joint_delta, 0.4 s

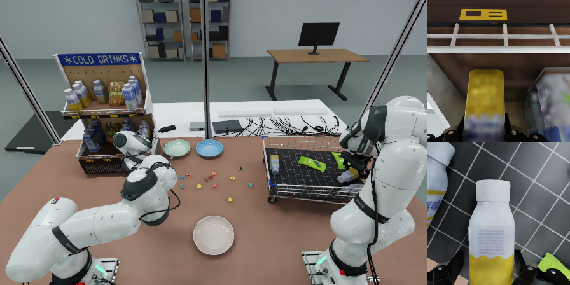R joints 4 8 -36 -137 5 143 -150, 419 -803 125, -3 -2 -100, 92 39 -4, 70. L joints 94 -79 -98 -120 -130 144 -122, 709 425 208, 79 2 -61, -1 100 2, 46. Camera -361 8 996, 79 -3 -61, -4 -100 0

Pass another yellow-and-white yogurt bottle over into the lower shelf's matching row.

R498492501495525505486458 L509495494508493501501527
